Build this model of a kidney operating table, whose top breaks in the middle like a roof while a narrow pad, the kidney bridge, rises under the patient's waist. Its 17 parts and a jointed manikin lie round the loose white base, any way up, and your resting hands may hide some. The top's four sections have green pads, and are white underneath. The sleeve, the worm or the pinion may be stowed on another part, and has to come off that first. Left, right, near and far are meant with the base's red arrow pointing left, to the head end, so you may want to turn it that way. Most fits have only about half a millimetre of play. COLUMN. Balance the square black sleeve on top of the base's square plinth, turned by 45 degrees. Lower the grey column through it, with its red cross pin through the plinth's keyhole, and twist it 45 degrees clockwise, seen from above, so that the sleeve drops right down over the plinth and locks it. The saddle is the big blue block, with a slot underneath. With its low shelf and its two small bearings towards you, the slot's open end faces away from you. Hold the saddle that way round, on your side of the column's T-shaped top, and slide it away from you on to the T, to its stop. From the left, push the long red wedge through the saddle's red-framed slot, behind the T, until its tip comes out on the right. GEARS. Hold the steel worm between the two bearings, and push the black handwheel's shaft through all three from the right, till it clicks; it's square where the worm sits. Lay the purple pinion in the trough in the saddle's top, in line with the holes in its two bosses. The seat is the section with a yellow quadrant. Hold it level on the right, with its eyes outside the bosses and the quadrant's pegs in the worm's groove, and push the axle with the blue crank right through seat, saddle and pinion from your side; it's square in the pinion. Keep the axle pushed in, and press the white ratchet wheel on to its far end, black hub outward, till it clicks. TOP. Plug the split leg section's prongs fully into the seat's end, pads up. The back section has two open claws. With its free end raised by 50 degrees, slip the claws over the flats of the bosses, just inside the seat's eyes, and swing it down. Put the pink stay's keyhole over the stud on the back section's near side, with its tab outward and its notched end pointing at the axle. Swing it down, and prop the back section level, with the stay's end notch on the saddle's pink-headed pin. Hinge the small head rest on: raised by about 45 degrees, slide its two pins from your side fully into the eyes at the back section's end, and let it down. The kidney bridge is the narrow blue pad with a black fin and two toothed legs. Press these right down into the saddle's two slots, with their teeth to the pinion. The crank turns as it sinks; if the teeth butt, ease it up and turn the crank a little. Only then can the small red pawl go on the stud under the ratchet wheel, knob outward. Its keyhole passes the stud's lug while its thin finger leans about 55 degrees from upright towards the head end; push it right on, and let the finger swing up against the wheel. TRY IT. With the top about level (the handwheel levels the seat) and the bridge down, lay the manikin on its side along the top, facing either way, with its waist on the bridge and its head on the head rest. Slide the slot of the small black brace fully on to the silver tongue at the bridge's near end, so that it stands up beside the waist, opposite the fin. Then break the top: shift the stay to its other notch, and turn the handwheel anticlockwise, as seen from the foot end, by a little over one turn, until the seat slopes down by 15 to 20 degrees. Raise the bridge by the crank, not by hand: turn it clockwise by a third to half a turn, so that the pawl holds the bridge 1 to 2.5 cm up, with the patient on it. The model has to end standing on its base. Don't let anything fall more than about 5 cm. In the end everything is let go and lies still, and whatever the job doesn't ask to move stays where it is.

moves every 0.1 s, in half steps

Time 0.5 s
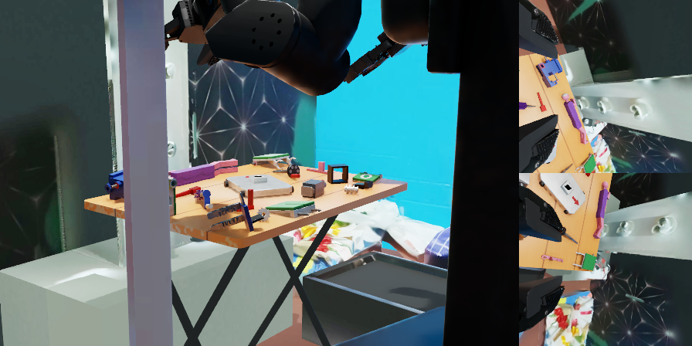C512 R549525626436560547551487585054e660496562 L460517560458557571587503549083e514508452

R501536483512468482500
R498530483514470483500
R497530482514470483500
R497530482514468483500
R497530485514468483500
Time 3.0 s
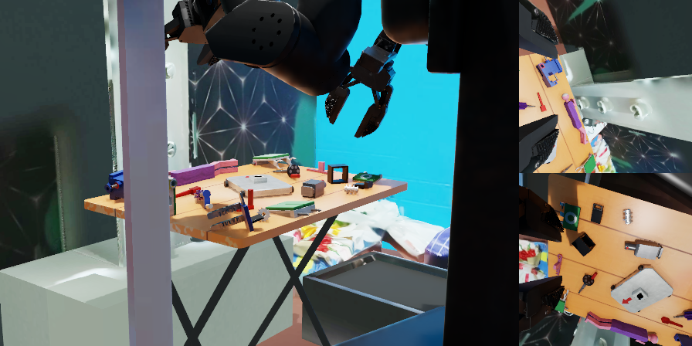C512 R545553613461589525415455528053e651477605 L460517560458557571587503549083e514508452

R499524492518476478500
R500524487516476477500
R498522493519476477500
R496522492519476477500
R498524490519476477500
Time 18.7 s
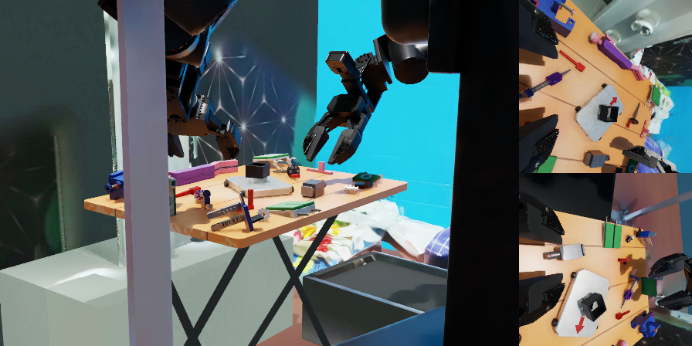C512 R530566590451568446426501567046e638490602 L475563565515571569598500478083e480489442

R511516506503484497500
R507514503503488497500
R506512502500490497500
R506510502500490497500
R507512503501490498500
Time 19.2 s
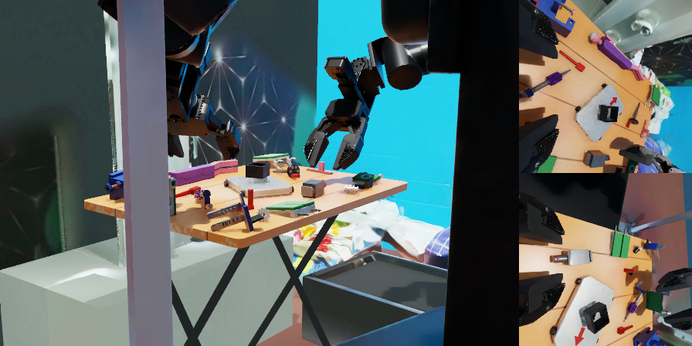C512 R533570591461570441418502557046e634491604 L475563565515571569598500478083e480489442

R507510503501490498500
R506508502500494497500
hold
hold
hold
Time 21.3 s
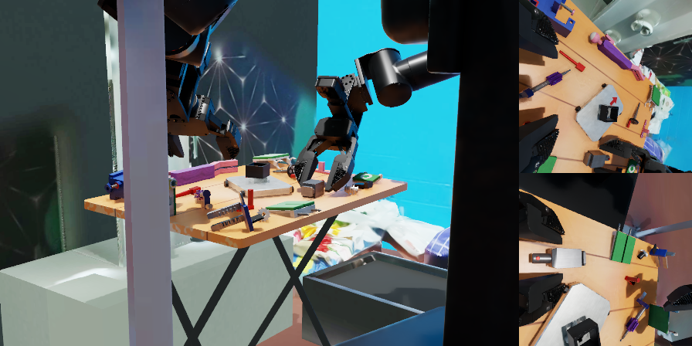C512 R528579582464571440414500551046e626496601 L475563565515571569598500478083e480489442

R500504497500500500460
R500502500500500500462
R500500500500500500471
R500502500500500500471
R500500500500500500471
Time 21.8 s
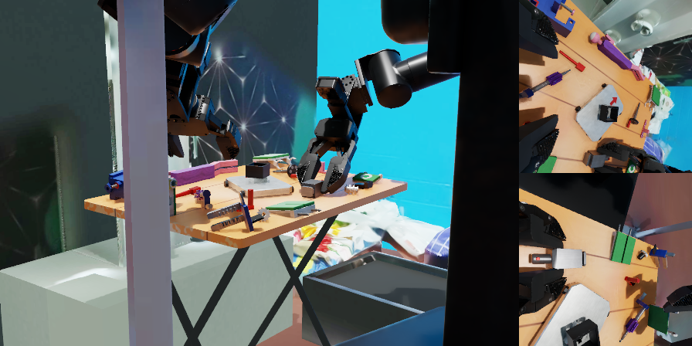C512 R528580582464571440414500551030e626496601 L475563565515571569598500478083e479489443

hold
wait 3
R500476500 L507484503499514507460
R500450500 L513468506496528515460
R484440497497506510490 L517458508498534519464
R473444496495510519490 L518458509498534519478
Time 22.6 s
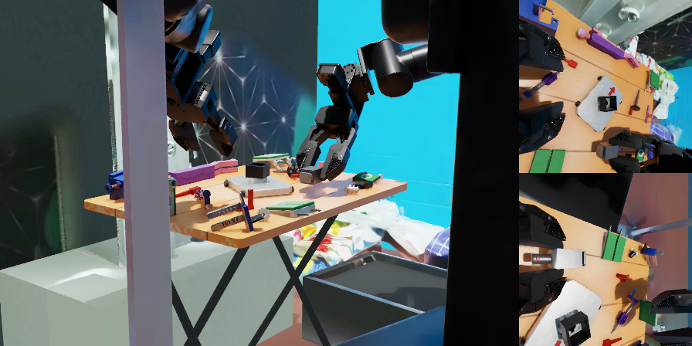C512 R526572582460569440415497553030e629495601 L478557565520574564592509461046e473484445

R471458492490514525490 L519460508496536517494
R463462491489516530490 L517458508497536520500
R464470494489518530490 L514458508497534520500
R464470494487518528490 L517460508498534519500
R464468494486520530490 L517460508498534519500
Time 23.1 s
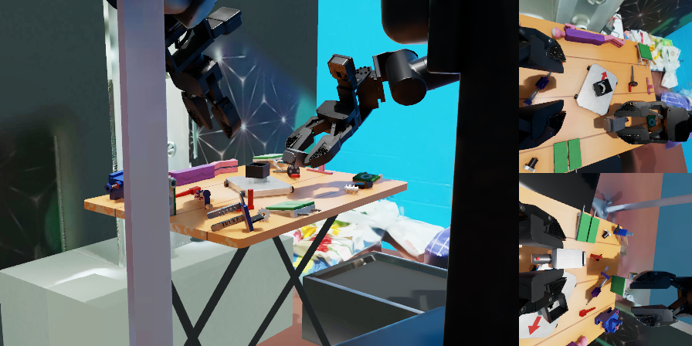C512 R517563579436550441426483565030e634497596 L482547566526580554572520434043e464478450

R461468494488520531490 L517458508498536519500
R464470494489518530490 L518456509498536519500
R463468496487518528490 L515458510498534519500
R464468497486520530490 L518458509498534519500
R464468497488520531490 L517458511498534519500
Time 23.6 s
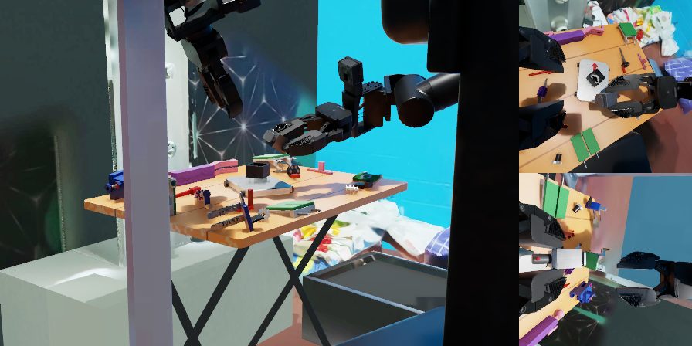C512 R508554577417524449444472578030e632503588 L486537567528587542545527415043e459475457

R465470495487518528490 L518456512498536519500
R464470497487518528490 L518456512498536519500
R467472499489518527490 L512472510501520511500
R473480499491516524490 L507490508502506504500
R478484502493514518490
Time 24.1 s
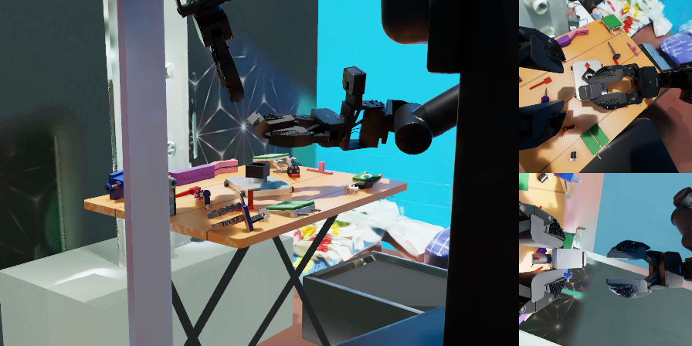C512 R499547575408499460463469588030e625509580 L488531569526590536525529408043e456475463

R488490506495508509490
R491490505495506509490
R489488504497506510490
R487486503497508510490
R489488507497508510490
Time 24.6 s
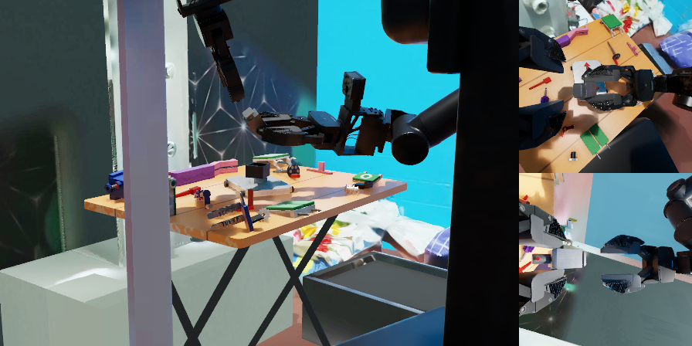C512 R497545575407490465470469590030e620511576 L489531569526590536525529408043e456475464

R489488504495506509490
R487492503497506507490
R491490505498506509490
R495492506499504504490
R498496509
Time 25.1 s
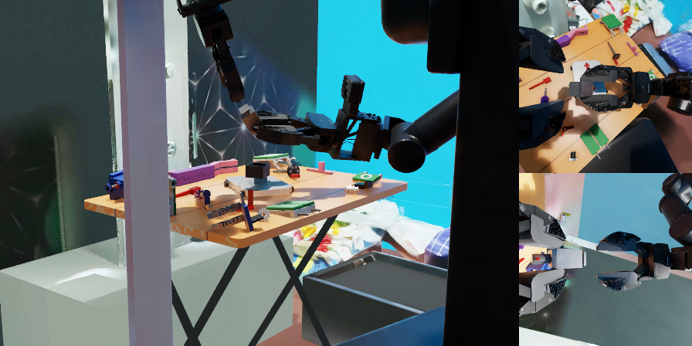C512 R495544574406485468474470592030e616512574 L489531569526590536525529408043e456475464

R499496507
R499496504
R499496504
R499496504
R499496504
R499496504
R499496504
R499496504
R499496504
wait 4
L508516506
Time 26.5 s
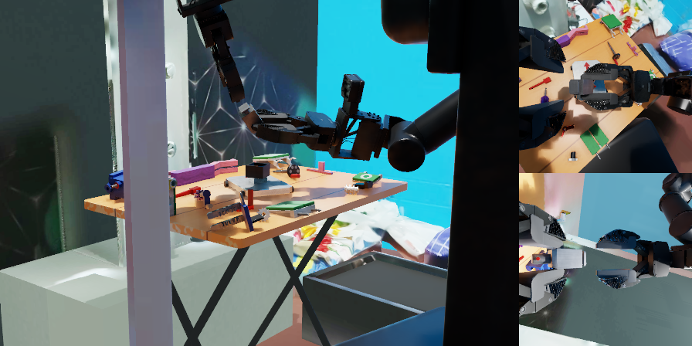C512 R495543575406484469475470592030e616512574 L489531569526590536525529408043e456475464

L516530513
L514526508
L509522508501500498500
L508524509
L511524506
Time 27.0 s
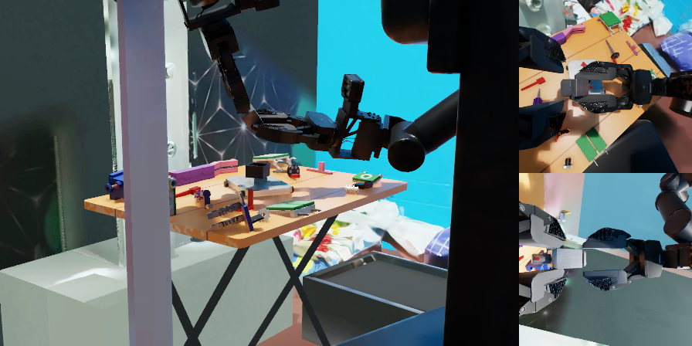C512 R495543575406484469475470592030e616512574 L491537572526589536525530408043e458479466

L509520505
L506518505
L506516505
L503510503
L503510503
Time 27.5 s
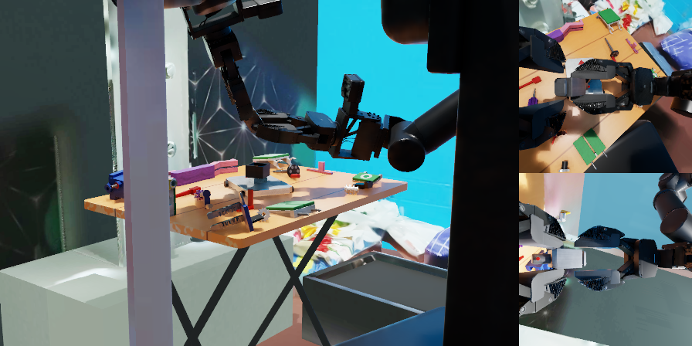C512 R495543575406484469475470592030e616512574 L492540573526589536525530408043e459481467

L502512504
L505514504
L505512504
L504508501500500500460
L503504500500500500460
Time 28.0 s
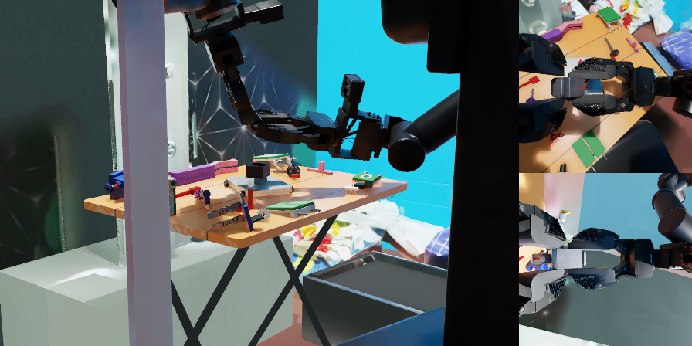C512 R495543575406484469475470592030e616512574 L493542574526590536525530408032e459482468

L500502500500500500466
L500502500501500498471
L500502500501500498471
L500502500500500500471
hold
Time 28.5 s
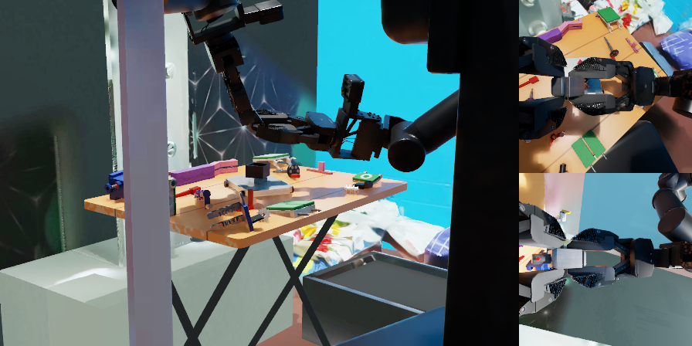C512 R495543575406484469475470592030e616512574 L493542574526589536525530408030e459482468

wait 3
R501500498500500500514
R501500498500500500509
R500500500500500500507
R502506501
R502506501
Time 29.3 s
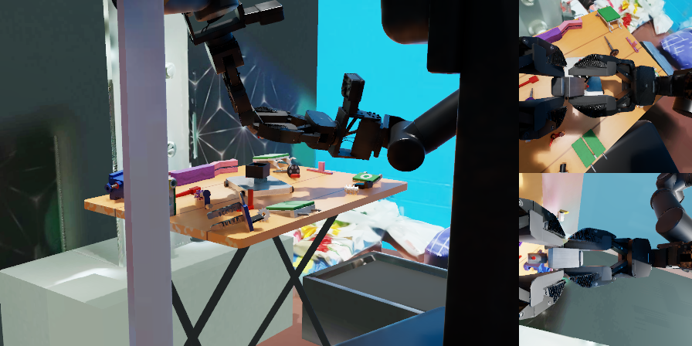C512 R495542575406483469475470592037e616512574 L493543574526589536525530408030e459482468

R502506501
R502508501
R525514510
R549518519
R558524526499500494500
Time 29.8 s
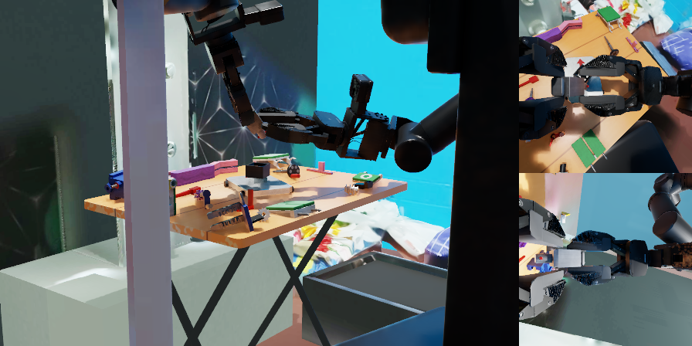C512 R499542576407483469475470592037e618512574 L493543574526589536525530408030e459482468

R553524527501498493500
R531526538504494483500 L501506511497508510490
R511530547507490472500 L504512524492516519490
R497522552509488469500 L511514532490522525490
R491520552511488468500 L508512532490522525490
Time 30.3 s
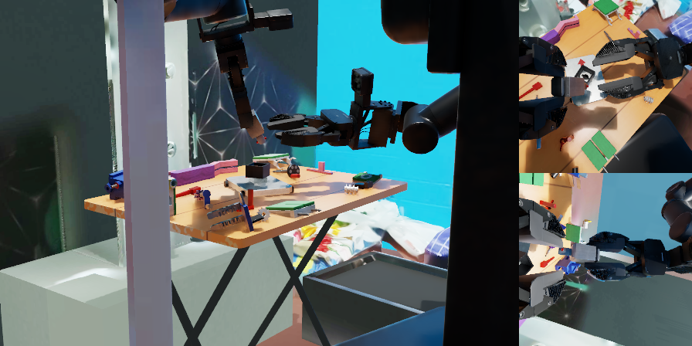C512 R505549587408504462462472588037e627507584 L494545578517594529511527404030e460485479

R493524553511486468500 L508512532490522525490
R492522555509486469500 L506514531490522525490
R492524555509488466500 L508514532490524525490
R493524556509488466500 L506514531490522525490
R493524556511488468500 L506514531490522525490
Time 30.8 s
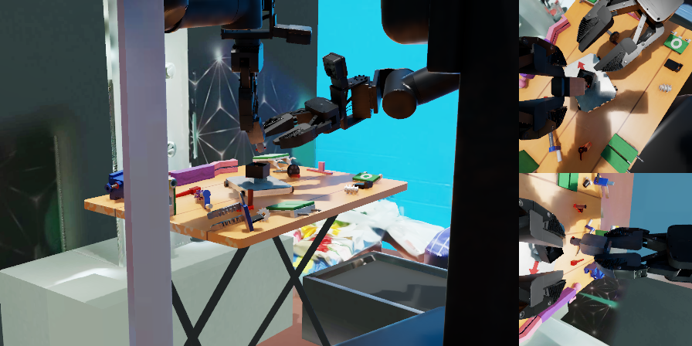C512 R504555599417530453446478581037e625500596 L495548585502598519489519402030e461486495

R492526561511488468500 L506514531490522525490
R495528563509488466500 L505514529489522527490
R494526562509490466500 L505514529489522527490e510474574
R495526557509490469500 L505512529491522524490e509470569
R497522549508492473500 L501508524492518522490
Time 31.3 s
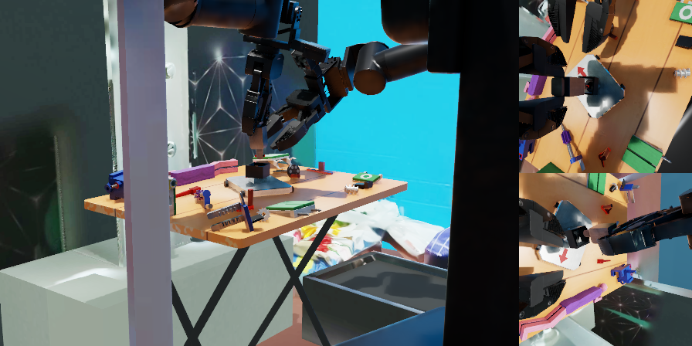C512 R502561613436557448431490572037e612494606 L496552593482598511467505406030e464482513

R497520542508494478500 L499508517493514518490
R500514526504496485500 L501506508495508509490
R501512521502498488500 L497502503e496478517
R505516522503498487500 Le492476514
R502512522504498488500
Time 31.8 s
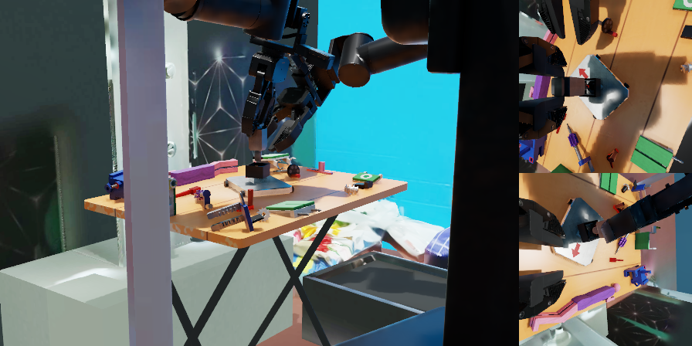C512 R501563618445565447428495569037e603491608 L496553595477597510463500407030e465478519

R502510520503498490500
R503512518502498491500
R503512518502500491500
R505510519503500490500 Le494480511
R505510517502498491500 Le493476512
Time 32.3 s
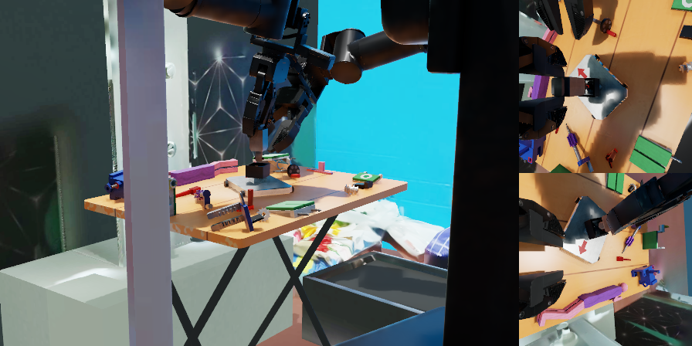C512 R500565622451570447426499567037e597489609 L497553595477597510463500407030e465477519

R504506511 L497498500
R507508508
R506506505
R506506505
R505504504
R506504502
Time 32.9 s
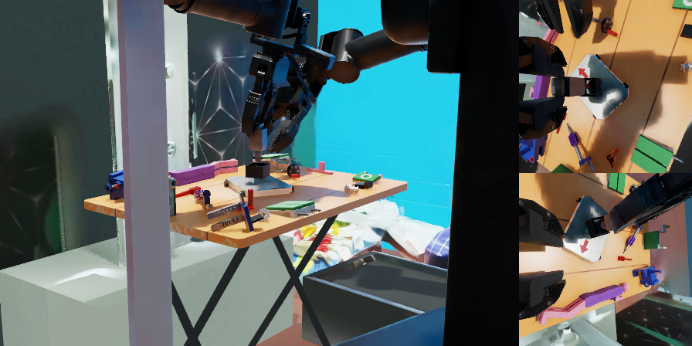C512 R500565622452570447425499566037e595488610 L496553595476597510462500407030e464475520

R506506502
R505506504
R506506505
R507506503
R506504502
